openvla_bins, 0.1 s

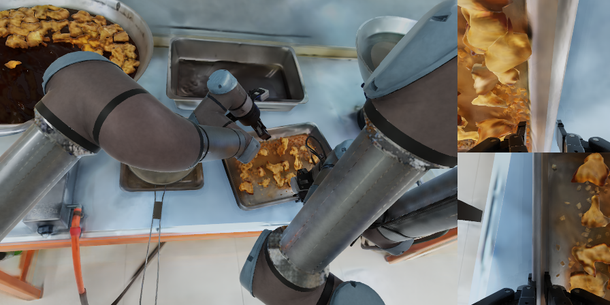R 222 141 930, -19 44 88, -26 -88 39, 12. L 130 -72 1055, 51 41 76, -31 -73 60, 38. Camera 829, 17 -56 -81

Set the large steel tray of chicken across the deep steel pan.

128 128 128 128 128 128 0 128 128 128 128 128 128 112
